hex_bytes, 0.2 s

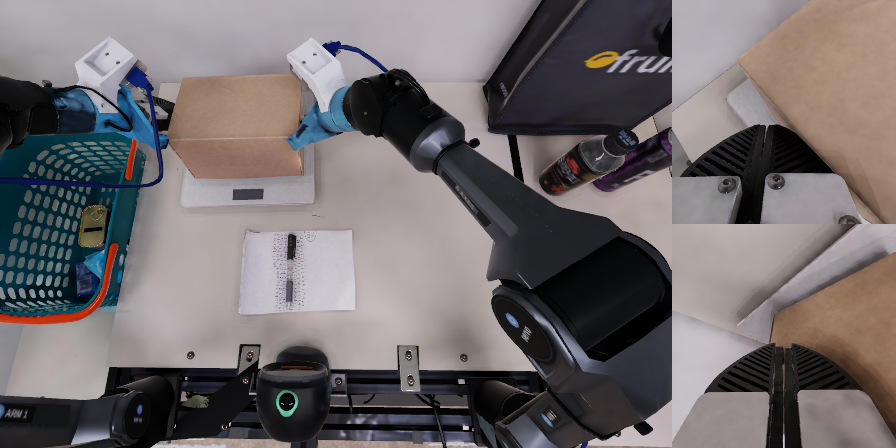R -44 481 341, -40 78 48, -75 2 -66, 0. L -298 476 348, 36 76 54, 76 10 -64, 0. Camera 583, -1 96 28, 100 1 0

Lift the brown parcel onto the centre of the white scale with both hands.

8887F785A7F87FE800FFF7A77DF83C80780280DFFF
